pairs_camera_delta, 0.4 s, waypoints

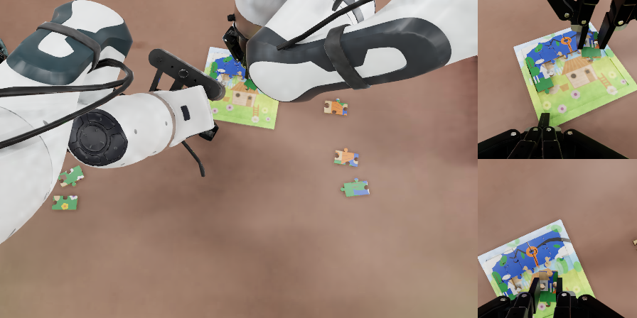R 31 -148 911, -5 30 95, 84 53 -13, 23. L -74 -87 925, 27 -18 95, 83 54 -13, 0. Camera 866, 1 -33 -94

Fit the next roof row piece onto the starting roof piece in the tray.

R: position x=-40 y=+0 z=+17 rotation rx=+1.0 ry=-6.1 rz=-19.2 grip=-10 | L: position x=-1 y=+1 z=+0 rotation rx=-0.2 ry=+0.0 rz=+0.0 grip=+1
